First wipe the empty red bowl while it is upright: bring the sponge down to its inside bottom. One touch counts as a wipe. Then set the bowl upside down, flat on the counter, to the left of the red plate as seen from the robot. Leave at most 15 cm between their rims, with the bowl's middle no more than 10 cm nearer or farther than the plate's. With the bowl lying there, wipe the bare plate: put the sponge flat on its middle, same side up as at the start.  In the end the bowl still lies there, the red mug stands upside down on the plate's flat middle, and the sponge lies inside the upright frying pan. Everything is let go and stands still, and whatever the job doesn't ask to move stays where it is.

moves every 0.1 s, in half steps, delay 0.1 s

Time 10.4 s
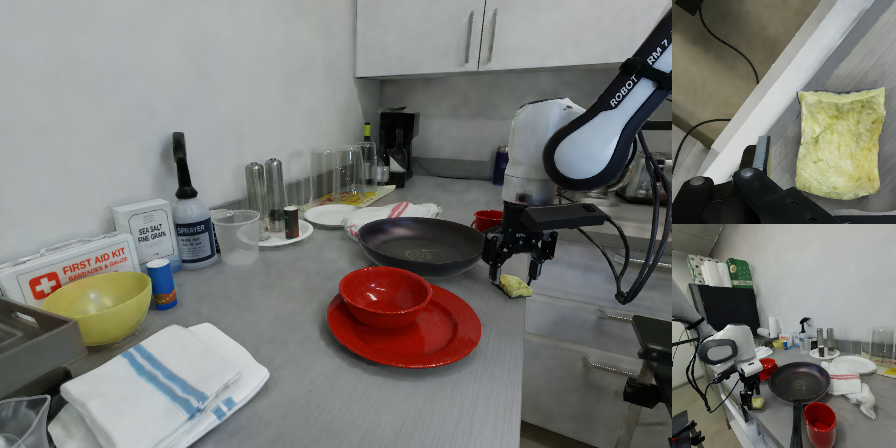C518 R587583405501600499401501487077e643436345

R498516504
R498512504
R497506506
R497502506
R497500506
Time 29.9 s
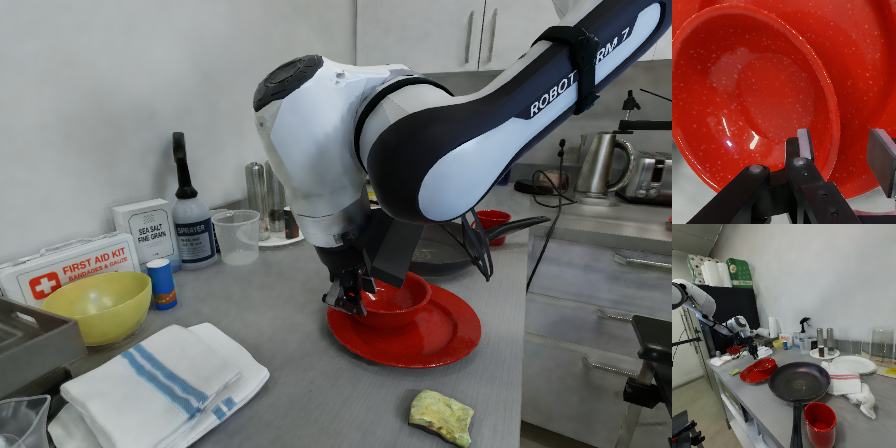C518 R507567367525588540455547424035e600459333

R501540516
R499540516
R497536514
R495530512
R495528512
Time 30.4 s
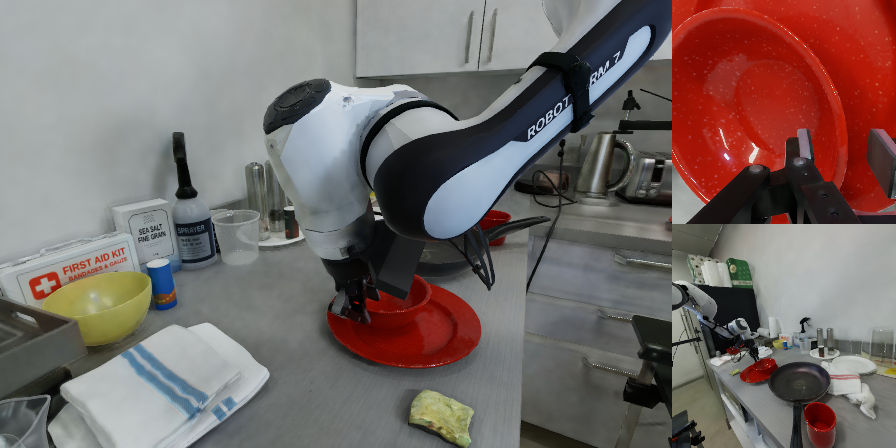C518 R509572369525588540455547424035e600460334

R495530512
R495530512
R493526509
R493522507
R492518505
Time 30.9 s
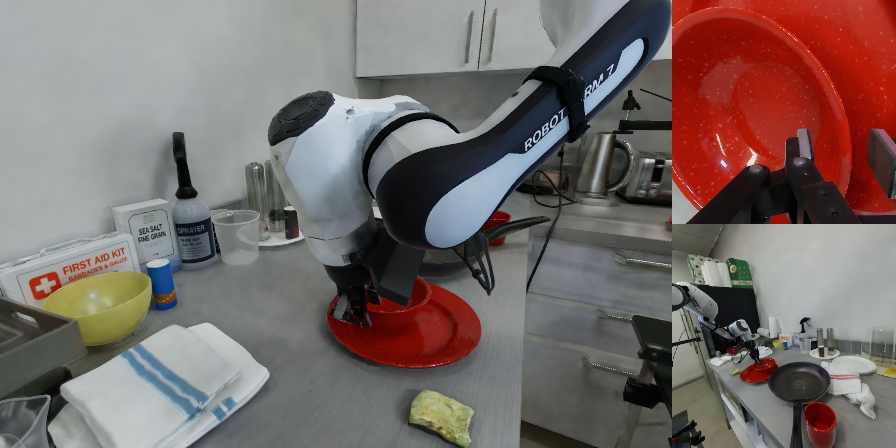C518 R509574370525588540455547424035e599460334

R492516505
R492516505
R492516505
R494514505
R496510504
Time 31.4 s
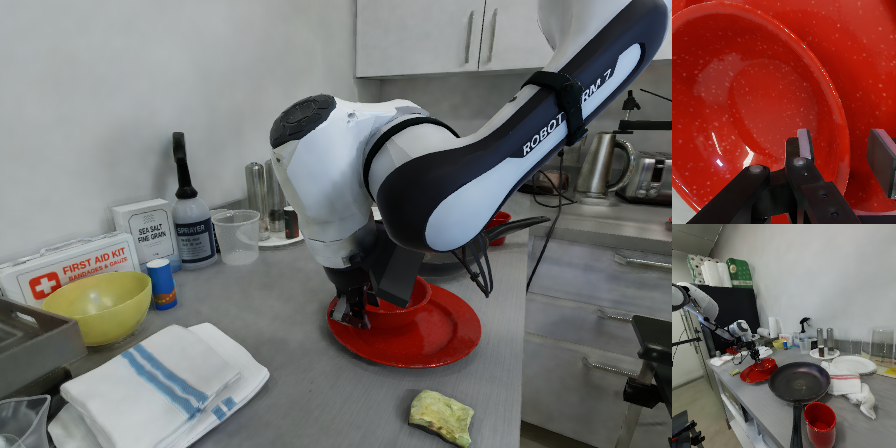C518 R508576370524589540455546424035e599461335

R498504500
hold
R498498496
R498498496
hold
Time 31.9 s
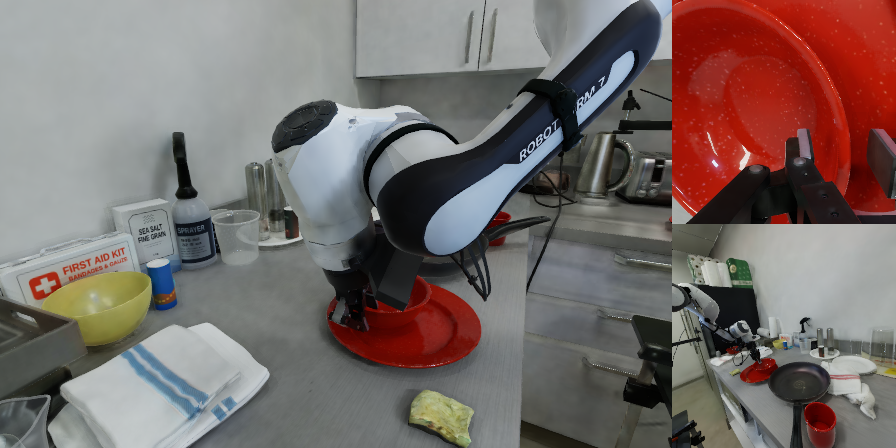C518 R508576371523589540455546424035e599461335

hold
hold
hold
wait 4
R500498500500500500465
R500498500500500500465
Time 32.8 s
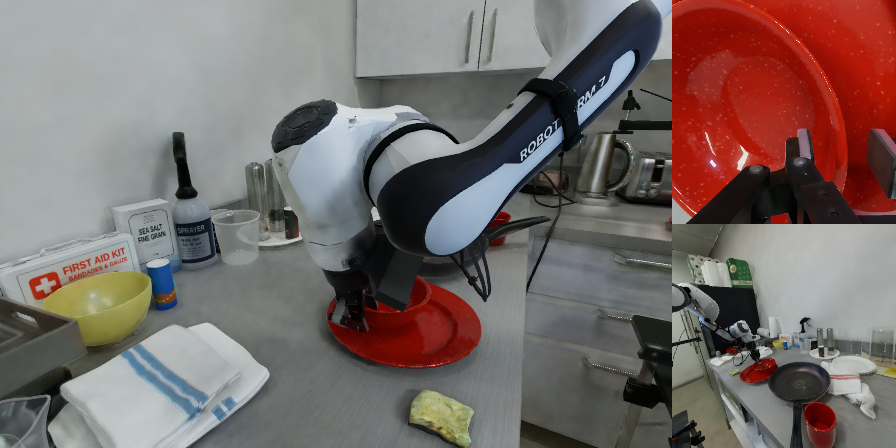C518 R508576370523589539455546423032e599461335

R500498500500500500468
R500498500500500500477
R500498500500500500487
R502498500498500500492
R502498500498500500492
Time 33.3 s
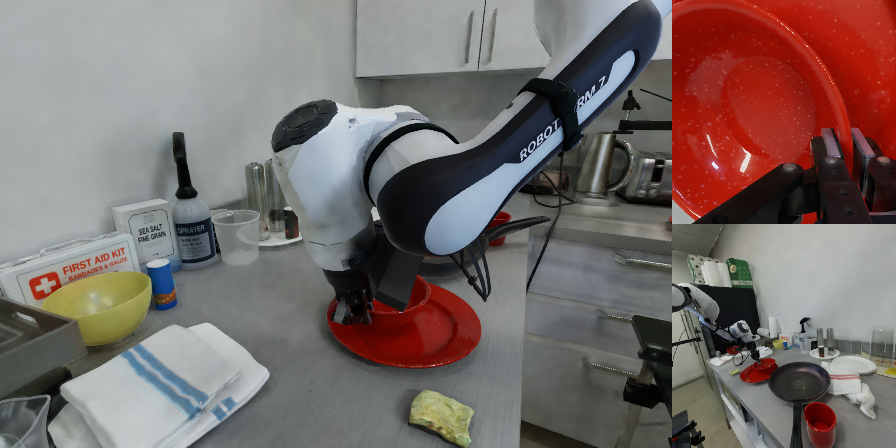C518 R508576370523589539455546423007e599461335

R502498500500500500492
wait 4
R500482498
R500466498
R499436492496500502492
R497408486494502501492
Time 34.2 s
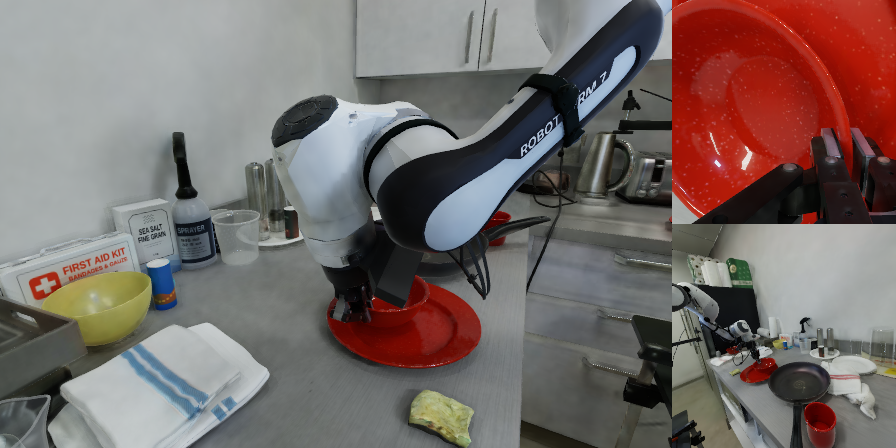C518 R507574371522589540454545424007e600459335

R494406471481502508493
R492414459469502515493
R492430451458502520493
R492444449454502524493
R492454449453502528493
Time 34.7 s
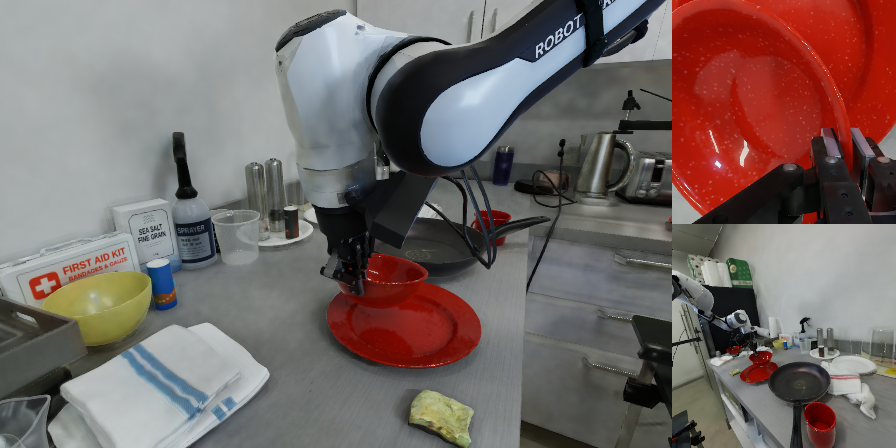C518 R504558364513596523448527419007e607453336

R493458447453502530493
R493458443453502532493
R493456443453502532493
R493452443453502532493
R493452445453502532493
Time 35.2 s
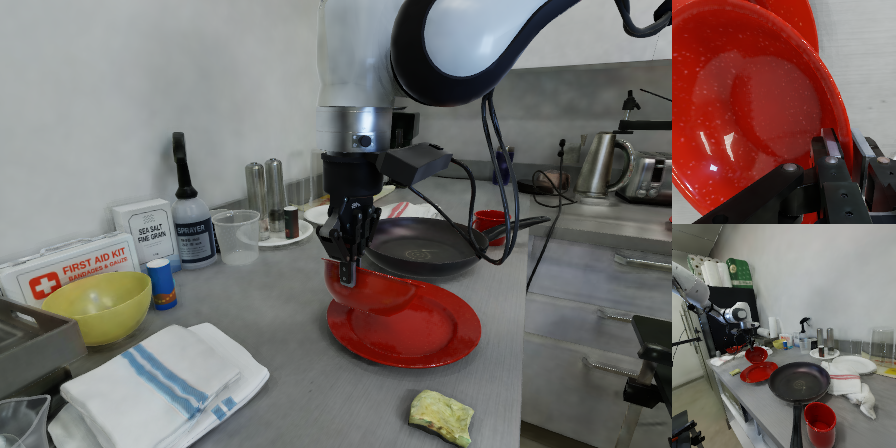C518 R500550354494600492444491418007e615447340

R491454447455502532493
R491456447455502532493
R489462447455502532493
R487468447455504532493
R485474446457504532493
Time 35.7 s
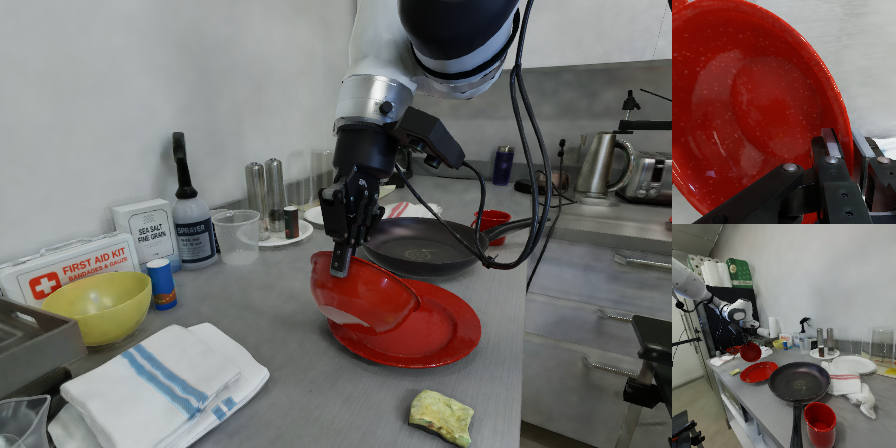C518 R496542342475589463449455427007e622443342

R483480446457504534493
R483484446457504534493
R481490446457504534493
R478496448459504533493
R474502448457504532493
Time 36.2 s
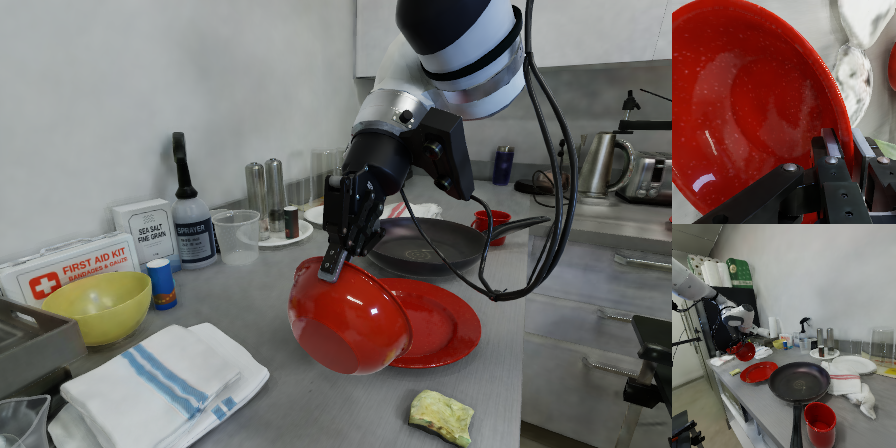C518 R493538330459568439460427445007e623443345

R468506447457504534493
R466510447455504534493
R466510447455502534493
R467508445453502534493
R464504447451502534493
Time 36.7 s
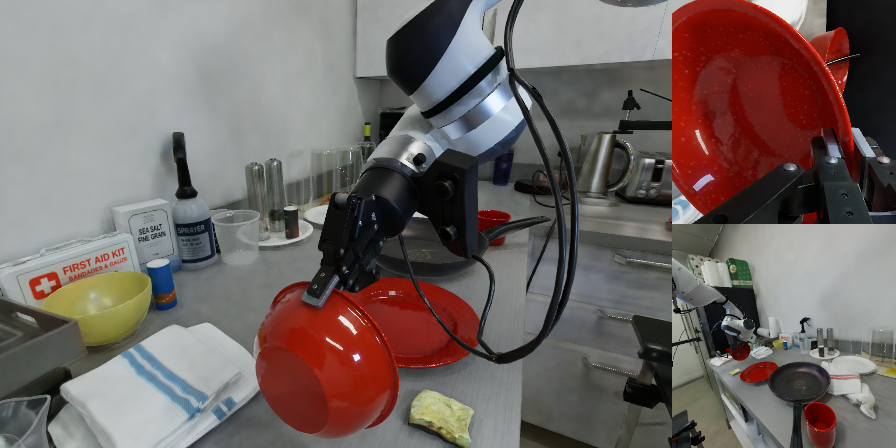C518 R489539318447540425477408467007e620448351

R464502447451502536493
R464504455453504532493
R461506462455504530493
R462514477464504525493
R465520489472504520493
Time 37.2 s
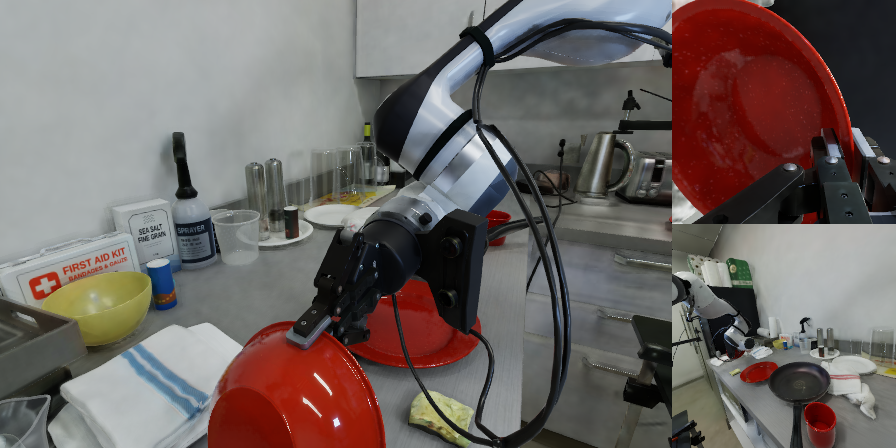C518 R486541307444510418494401492007e614457359

R472528502481506512493
R477530508487506507493
R481520510492506505493
R485518511494504503493
R487518513494504503493
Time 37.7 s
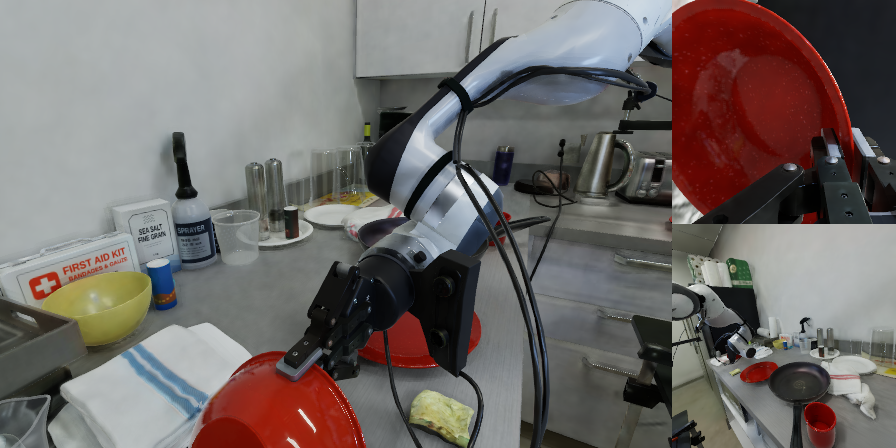C518 R484546306443503418499400497007e610464364

R489516513494504501493
R491520513494504501493
R493522515494502501493
R493520513
R495520516
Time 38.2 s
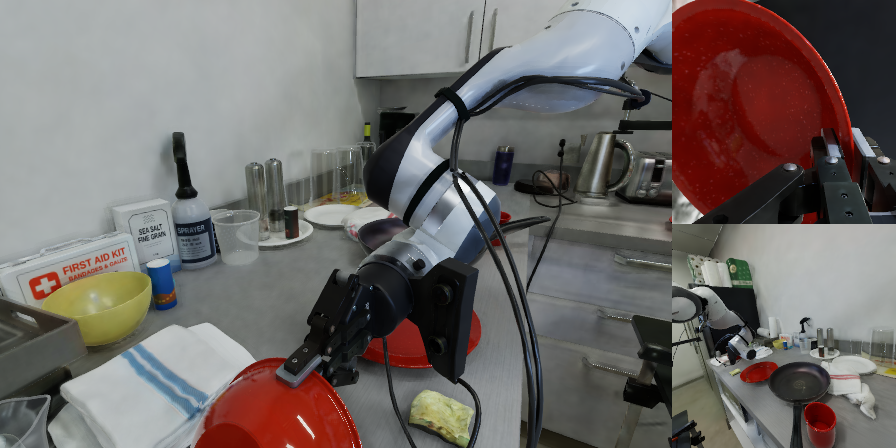C518 R484549307442502419499400498007e609466365

R495522516
R497520514
R497518512
R495516510
R495512510
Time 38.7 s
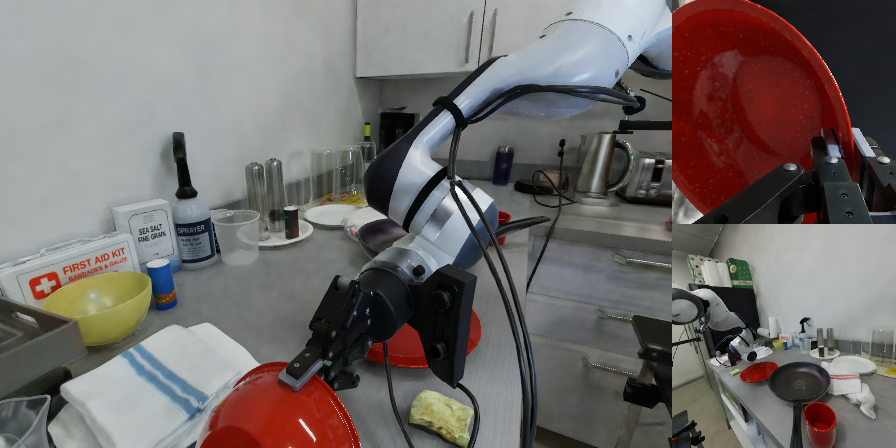C518 R485550308442501419499400499007e609467366

R495510510
R495510508
R495510508
R495510506
R496508504
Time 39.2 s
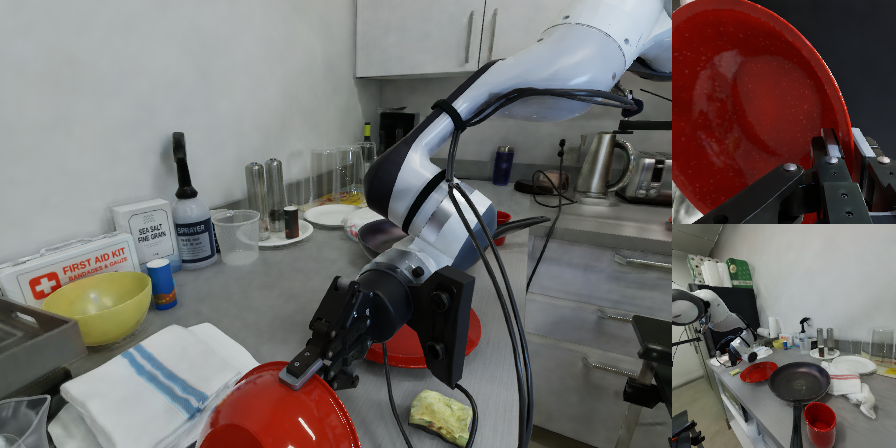C518 R484551309441500419499400500007e608468366

R496506498
R498504496
R498504496
R500504496
R502504498
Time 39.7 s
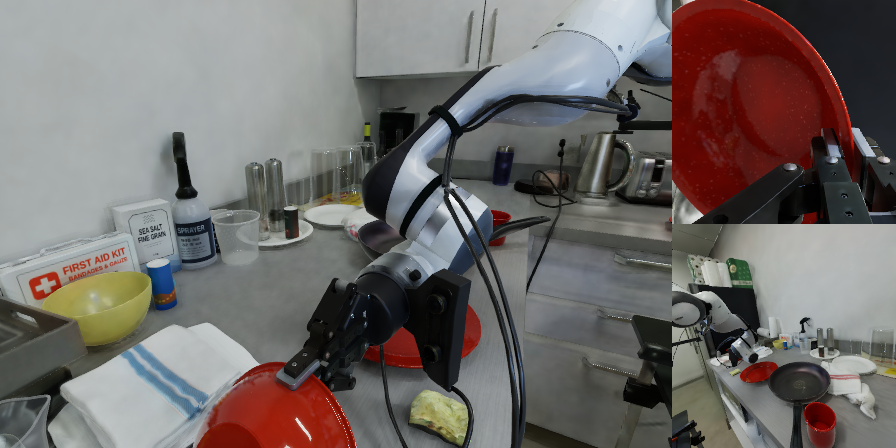C518 R484551309442499419500400501007e608469367

R502504500
R502504500
R502504500
R502504500
R502504500
R502504500
R506506505
R507506507504502498493
R515510517506502497514
R522516526508502495508
R527522534513502491521
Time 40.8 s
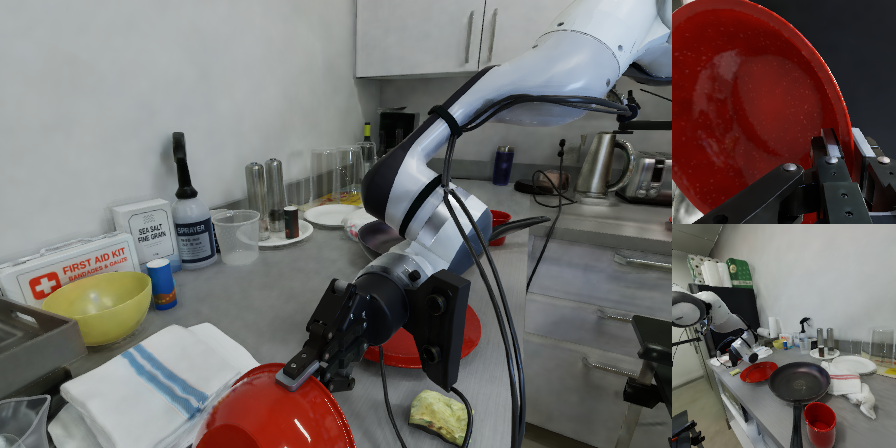C518 R484553310442501419500400500016e608469366

R531518535515500489512
R530512529517500487525
R530508525518500483515
R528508519520500482526
R527512514522500482518
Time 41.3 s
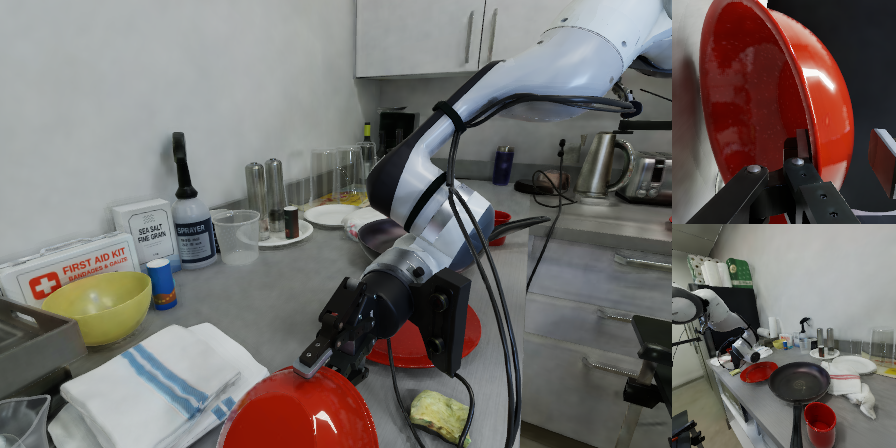C518 R487558316442512420494401490044e609466365

R523516510522500482520
R522520506522500480511
R520524504522500480519
R518526504522500480511
R518530504522500480520
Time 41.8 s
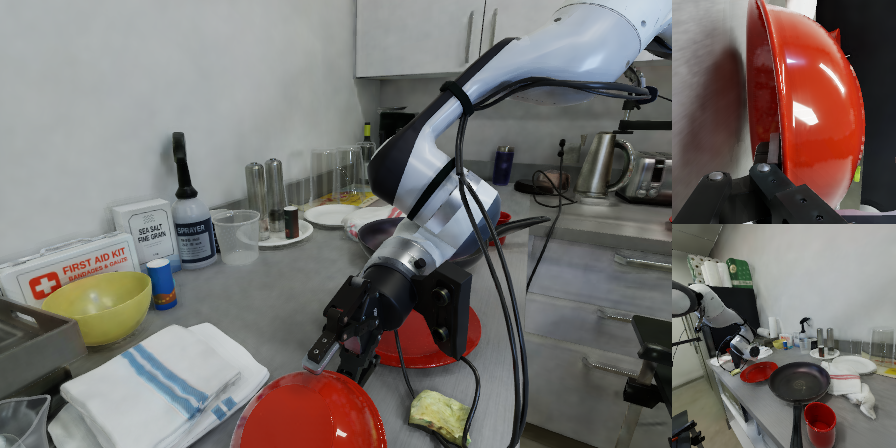C518 R489564318444529422484404476072e609462361

R516532503522502482512
R516534501522502482511
R516534501520502482500
R516532499518502483500
R514528501515502485500
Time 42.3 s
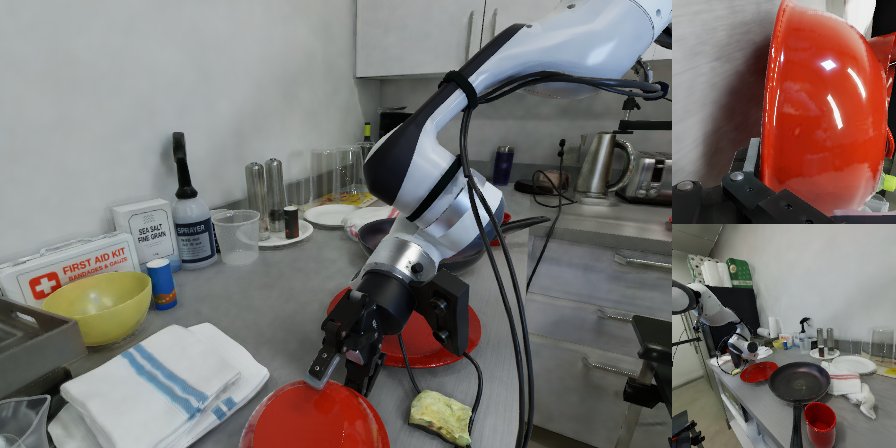C518 R490572319447545428475410463085e608461357

R512520501513502487500
R512516501513502487500
R512510505513502487500
R513506507513502485500
R515502509515502485500
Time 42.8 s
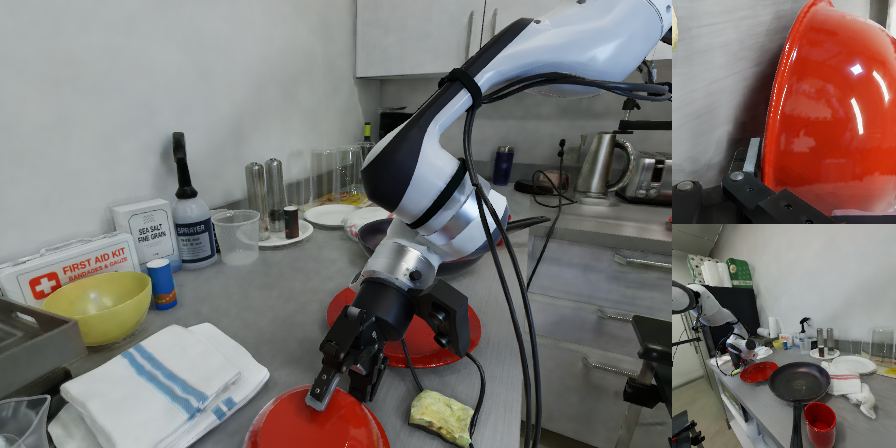C518 R491577320451554432469416455085e606460354

R517500512517502485500
R519498512518502483500
R521500512518502483500
R525494512518502483500
R529488513519502484500
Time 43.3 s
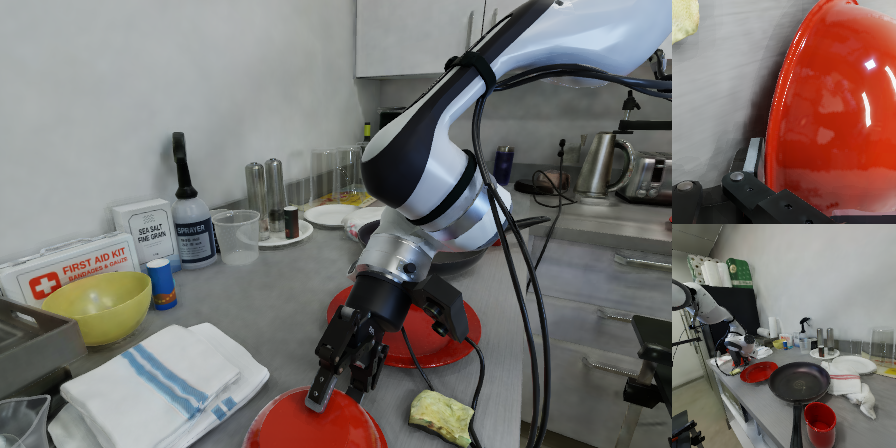C518 R492578322456566439463425446085e607457349

R534464519522504482500
R538442523524504480500
R546428526526504478500
R556422525528502476500
R575444517532500473500
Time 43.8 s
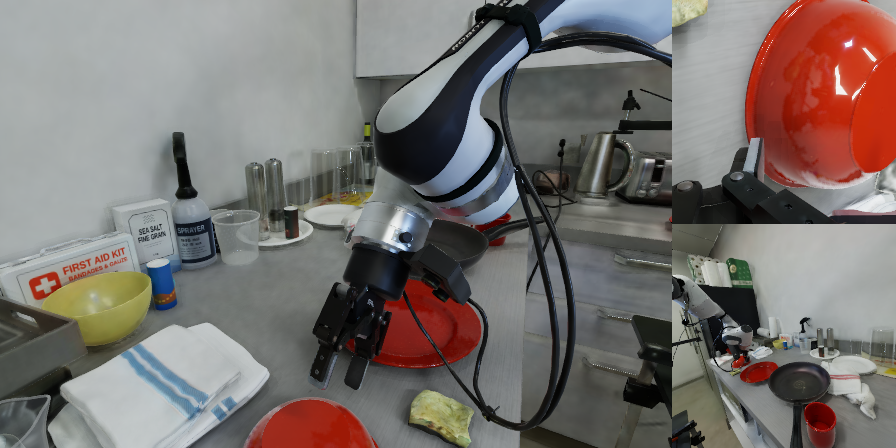C518 R494569328463579451456439434085e611451342

R594470508535500469500
R606496499537498467500
R615512496539498465500
R615518496539496465500
R607518495537498469500
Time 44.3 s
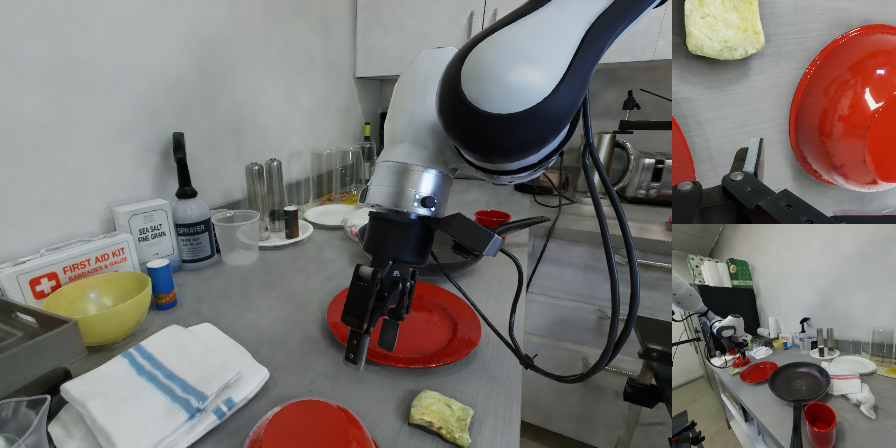C518 R507566330480594474449467421085e619443333

R591514498528498474500
R580510499522500478500
R570510502518500479500
R562508501516500483500
R556508501513500485500
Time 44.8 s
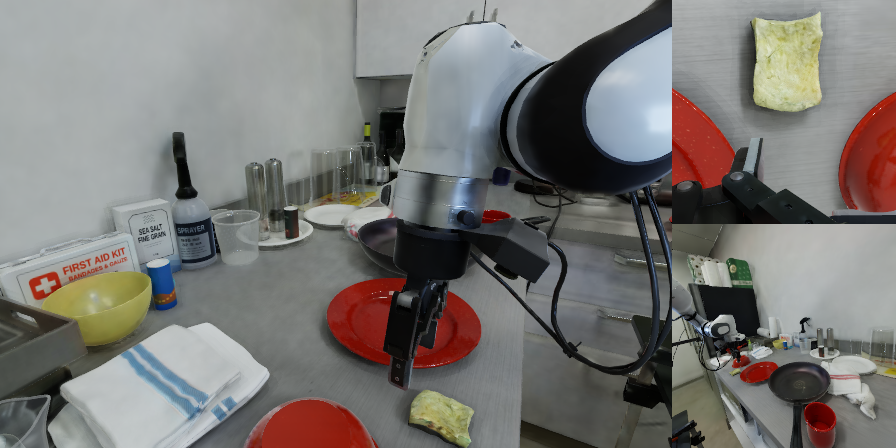C518 R517567330491599491447487416085e623440328

R552508499511500485500
R546506498509500487500
R544506498509500489500
R544506498509500489500
R544506498507500487500
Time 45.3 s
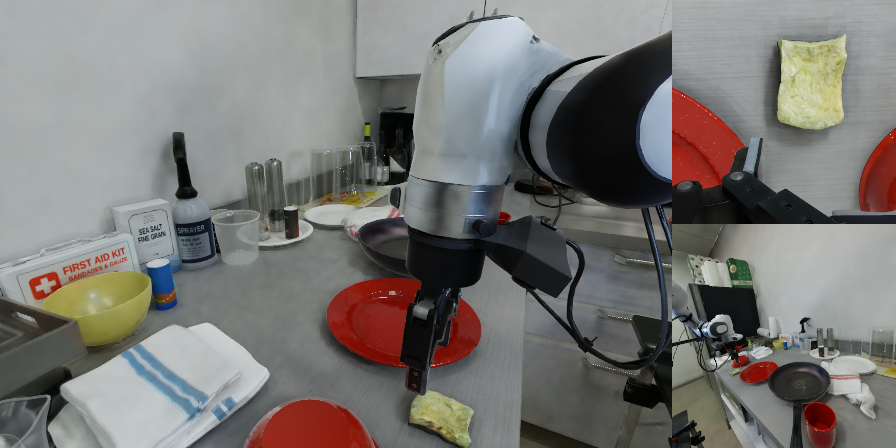C518 R522568330495600498448496415084e624439327

R538504497505500488500
R532504497503500492500
R526502498501500494500
R526504498501500494500
R526504498501500494500
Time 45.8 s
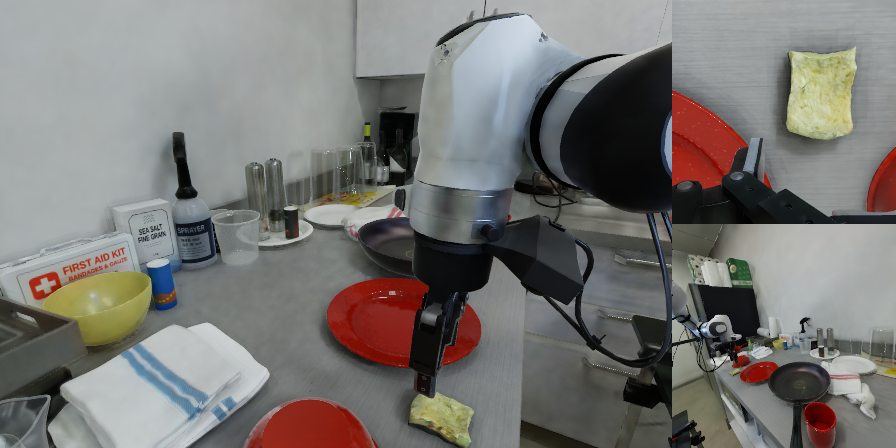C518 R523568330497600500448499415084e625439326

R526504496501500494500
R522502496
R514500495
R506498497
R502498496
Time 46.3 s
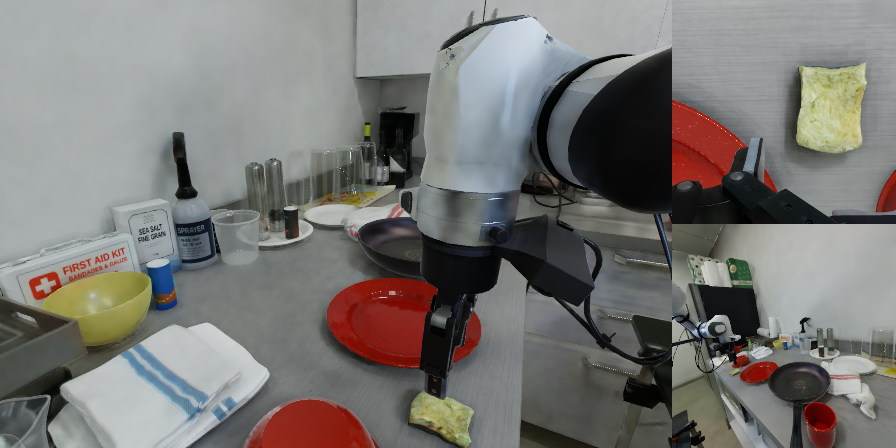C518 R526569330500600501448501415084e626438326

hold
hold
hold
hold
R498502502
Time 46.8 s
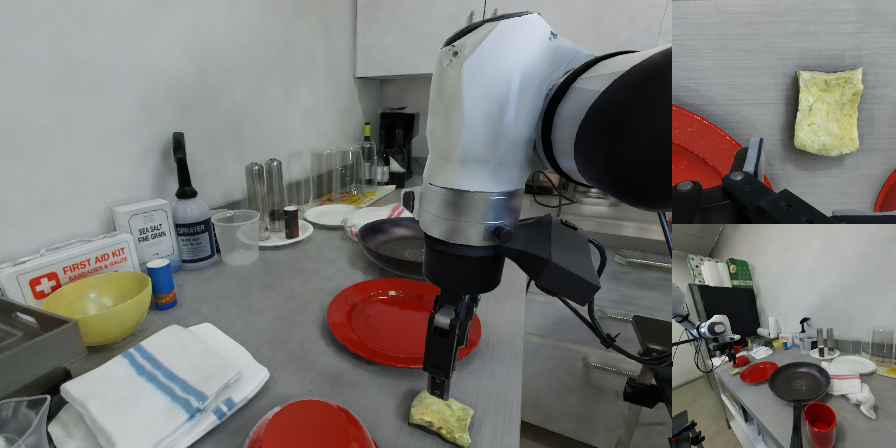C518 R527568329500600501448501415084e626438326

R498502502
R498502502
R498502502
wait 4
R496522500500498500500
R496540500500494500500
R494558499500494500495
R492564499498494502495
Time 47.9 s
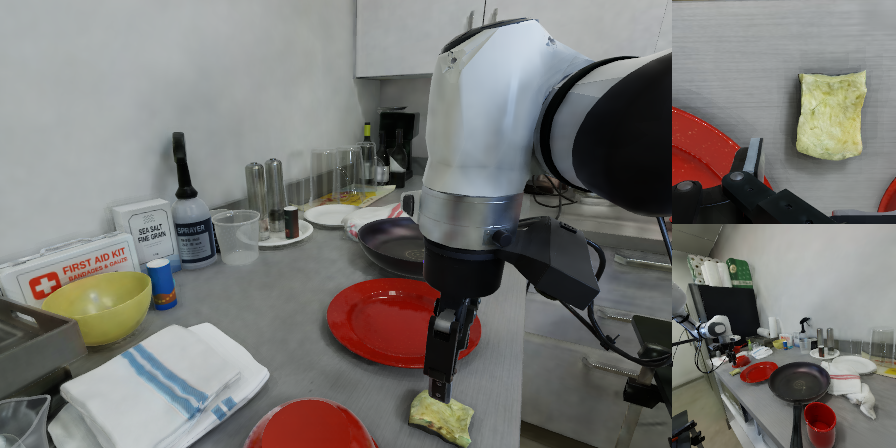C518 R527571329501600501448501414083e624439326

R490562499498494502500
R488554501498494502500
R488542501500494504500
R486530501500494504500
R486524501500494504495
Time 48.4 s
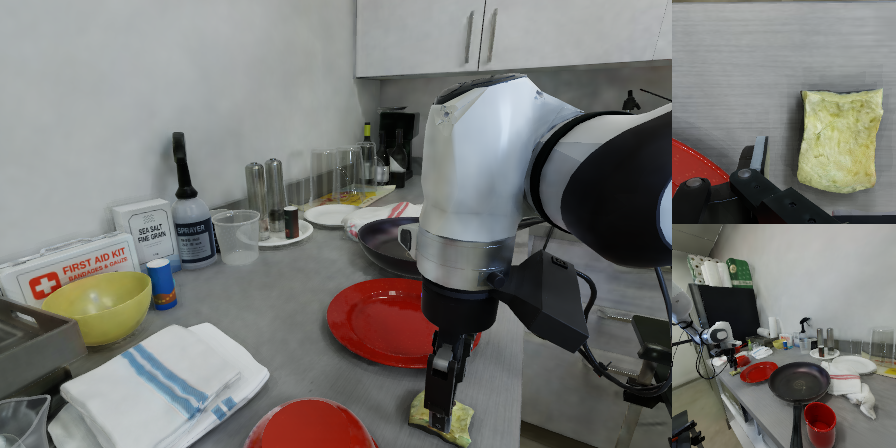C518 R527580329502600500449501414079e619442327

R488522501500494504495
R488524501500494504500
R488526501500496504500
R488524501
R488520503
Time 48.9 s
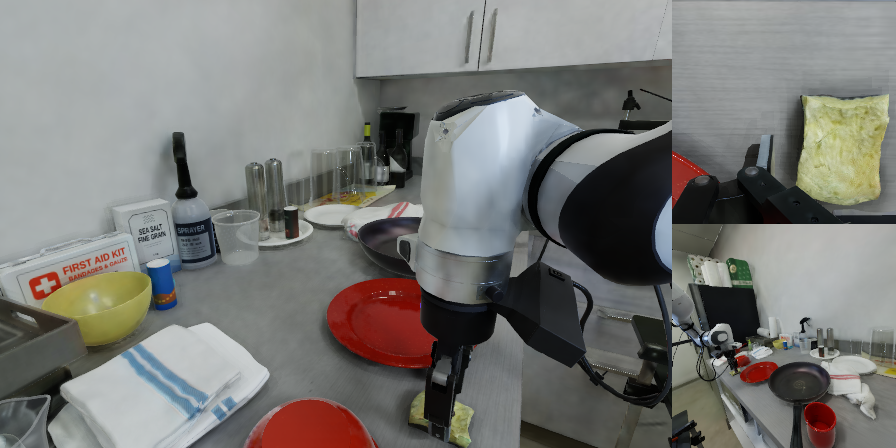C518 R527583329502600500450501414074e617443327

R488514503
R488508503
R488506503
R488506503
R490506503
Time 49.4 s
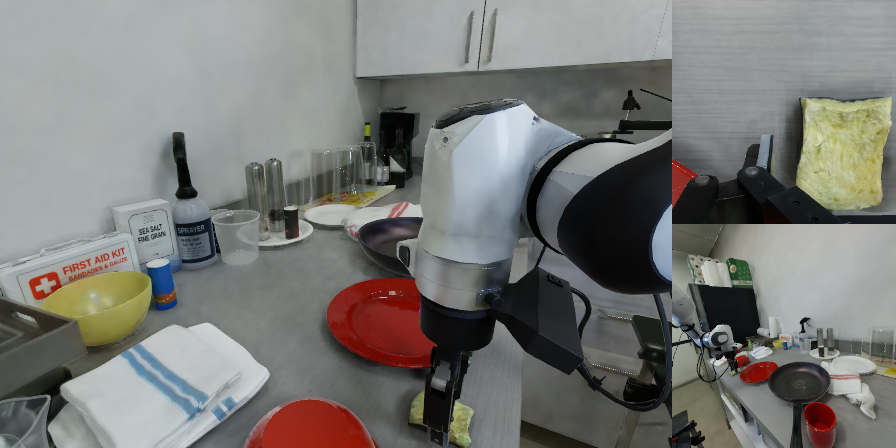C518 R527584329501600500450501413074e616444327

R492506503
R496504504
R496502504
hold
hold
